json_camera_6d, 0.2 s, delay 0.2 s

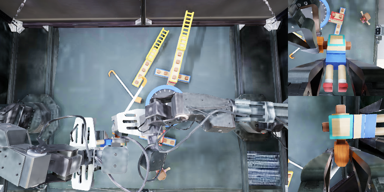R -69 93 527, -65 34 68, -74 -10 -66, 21. L -101 129 499, 33 10 94, 0 99 -10, 30. Camera 853, -1 -11 -99
{"right": {"position": [-0.069, 0.093, 0.527], "rotation": [0.155, 0.936, -0.315, -0.741, -0.101, -0.664], "gripper": 0.021}, "left": {"position": [-0.101, 0.129, 0.499], "rotation": [0.944, -0.036, -0.328, 0.001, 0.995, -0.105], "gripper": 0.030}}

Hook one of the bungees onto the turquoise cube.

{"right": {"position": [-0.067, 0.127, 0.521], "rotation": [0.176, 0.915, -0.362, -0.749, -0.114, -0.653], "gripper": 0.000}, "left": {"position": [-0.097, 0.102, 0.501], "rotation": [0.940, -0.070, -0.335, 0.064, 0.998, -0.031], "gripper": 0.000}}
